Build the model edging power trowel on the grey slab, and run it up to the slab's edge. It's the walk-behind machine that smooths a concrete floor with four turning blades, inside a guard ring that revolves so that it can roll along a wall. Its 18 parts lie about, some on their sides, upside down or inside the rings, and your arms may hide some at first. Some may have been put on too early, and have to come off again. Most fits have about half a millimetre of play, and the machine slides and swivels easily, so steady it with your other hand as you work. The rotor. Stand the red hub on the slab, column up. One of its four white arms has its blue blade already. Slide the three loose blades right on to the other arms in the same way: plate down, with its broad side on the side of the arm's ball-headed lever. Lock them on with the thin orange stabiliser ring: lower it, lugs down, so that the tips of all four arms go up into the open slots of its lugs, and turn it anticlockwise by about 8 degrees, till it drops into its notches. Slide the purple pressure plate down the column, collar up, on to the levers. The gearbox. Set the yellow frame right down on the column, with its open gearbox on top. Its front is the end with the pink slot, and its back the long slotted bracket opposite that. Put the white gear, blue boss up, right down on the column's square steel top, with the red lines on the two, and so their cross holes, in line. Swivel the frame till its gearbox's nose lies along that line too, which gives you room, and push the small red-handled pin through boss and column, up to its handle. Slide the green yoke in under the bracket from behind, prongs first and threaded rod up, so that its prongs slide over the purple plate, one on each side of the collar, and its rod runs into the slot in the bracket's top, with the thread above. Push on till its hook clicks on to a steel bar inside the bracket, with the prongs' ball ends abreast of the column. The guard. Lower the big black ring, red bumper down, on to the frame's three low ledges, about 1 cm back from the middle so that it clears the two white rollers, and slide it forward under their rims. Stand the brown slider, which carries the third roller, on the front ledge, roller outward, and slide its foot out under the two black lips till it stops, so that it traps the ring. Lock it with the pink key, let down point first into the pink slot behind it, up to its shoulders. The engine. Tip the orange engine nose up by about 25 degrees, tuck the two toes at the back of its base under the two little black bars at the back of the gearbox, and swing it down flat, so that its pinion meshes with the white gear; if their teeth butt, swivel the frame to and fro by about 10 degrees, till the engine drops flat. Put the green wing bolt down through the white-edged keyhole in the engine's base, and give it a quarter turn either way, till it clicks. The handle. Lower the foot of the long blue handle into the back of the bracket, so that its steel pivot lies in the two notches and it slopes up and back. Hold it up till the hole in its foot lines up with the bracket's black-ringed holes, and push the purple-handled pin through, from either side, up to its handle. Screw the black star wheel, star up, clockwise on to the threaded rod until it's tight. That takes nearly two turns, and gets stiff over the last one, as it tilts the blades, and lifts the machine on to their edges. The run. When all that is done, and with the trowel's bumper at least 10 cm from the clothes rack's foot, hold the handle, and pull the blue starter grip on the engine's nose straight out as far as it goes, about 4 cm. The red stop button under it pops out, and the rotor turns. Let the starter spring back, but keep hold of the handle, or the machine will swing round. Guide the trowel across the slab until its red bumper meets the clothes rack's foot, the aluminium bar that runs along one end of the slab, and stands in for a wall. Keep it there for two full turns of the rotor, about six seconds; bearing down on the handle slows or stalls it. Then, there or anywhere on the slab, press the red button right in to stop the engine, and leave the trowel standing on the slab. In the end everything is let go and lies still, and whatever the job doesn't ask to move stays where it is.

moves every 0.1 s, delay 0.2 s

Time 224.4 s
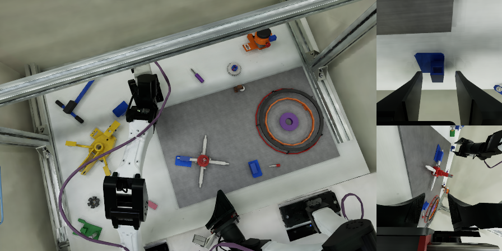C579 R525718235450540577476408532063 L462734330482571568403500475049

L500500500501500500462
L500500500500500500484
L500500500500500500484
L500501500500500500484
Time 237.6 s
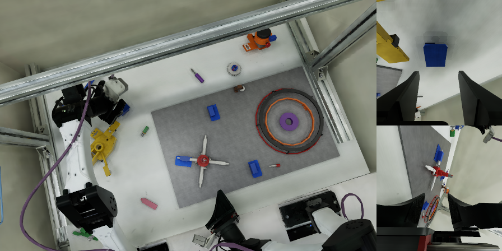C579 R525718235450540577476408532063 L436724313542579545430497571058

L508505501501503495500
L507505500500503496500
L505506499500502497500
L503506498
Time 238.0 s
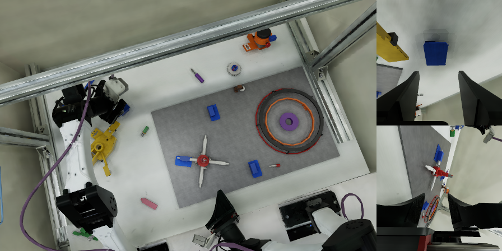C579 R525718235450540577476408532063 L437723314544578546430497572058

L501503499
hold
L499498501
L498498501
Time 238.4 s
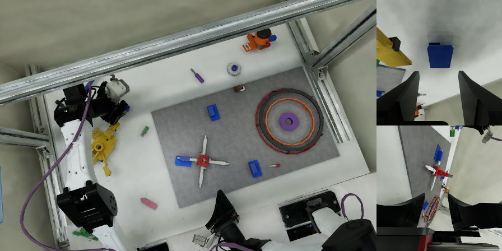C579 R525718235450540577476408532063 L438725313547577544432499573058

L498498501
L498498501
L498498501
L499498501
L499499501
L499499501
L499498501
L499499501
L499499500
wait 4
L503504502
L506509505
L506509504
L508513504
L509517503
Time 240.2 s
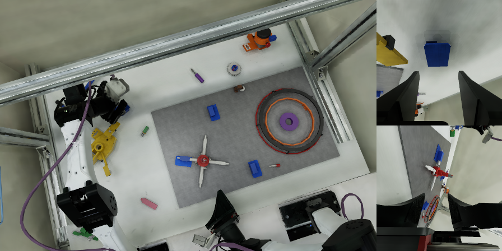C579 R525718235450540577476408532063 L438725314546576546432497573058

L511520503496500499500
L513522502496501499500
L513520501496501499500
L512514503
